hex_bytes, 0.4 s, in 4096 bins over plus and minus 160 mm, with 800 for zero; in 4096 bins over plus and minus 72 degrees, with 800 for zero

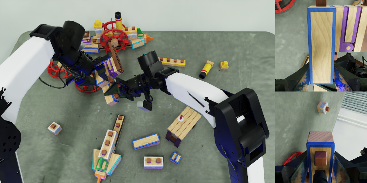R -96 584 392, -89 45 -8, -41 -87 -27, 31. L -122 549 426, 43 89 13, 86 -45 25, 31. Camera 715, 0 82 57, 100 0 0

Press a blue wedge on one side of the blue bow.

7FA81C7FA800800800FFF80B7FF8018037F67F76F1
